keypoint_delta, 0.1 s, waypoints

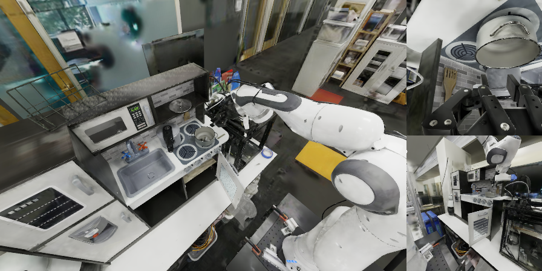R 48 600 642, -73 67 10, -14 0 -99, 33. Camera 987, -1 74 67, 100 1 0

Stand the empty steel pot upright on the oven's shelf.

R485513513501501495501501504
